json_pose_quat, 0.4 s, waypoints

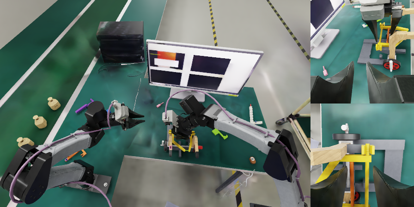R 265 46 108, -5 60 -80, 99 12 3, 41. L 260 212 212, 35 -94 -2, -92 -33 -23, 19. Camera -141 80 869, 60 11 -79, 18 -98 0
{"right": {"position": [0.265, 0.046, 0.108], "rotation": [0.230, -0.627, -0.711, -0.222], "gripper": 0.041}, "left": {"position": [0.260, 0.212, 0.212], "rotation": [0.332, 0.536, -0.472, 0.616], "gripper": 0.019}}

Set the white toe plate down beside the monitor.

{"right": {"position": [0.266, 0.042, 0.121], "rotation": [0.228, -0.625, -0.711, -0.226], "gripper": 0.040}, "left": {"rotation": [0.333, 0.536, -0.472, 0.615]}}
